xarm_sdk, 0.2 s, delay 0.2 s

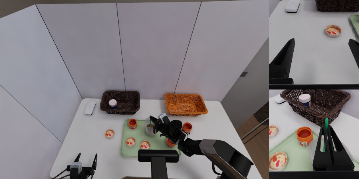R 347 -11 188, 74 65 -16, 66 -75 0, 3. L 139 332 135, 98 1 -17, 1 -100 1, 84. Camera -76 57 858, 70 4 -71, 4 -100 -2
right.set_servo_cartesian([346.8, -11.4, 188.4, 179.9, -80.9, 41.4])
right.set_gripper_position(25)
left.set_servo_cartesian([139.0, 331.8, 134.9, 177.1, -80.0, 3.3])
left.set_gripper_position(741)

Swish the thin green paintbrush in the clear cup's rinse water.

right.set_servo_cartesian([346.0, 0.2, 181.5, 179.1, -79.6, 42.8])
right.set_gripper_position(0)
left.set_servo_cartesian([177.4, 328.0, 155.3, 178.8, -61.3, -0.3])
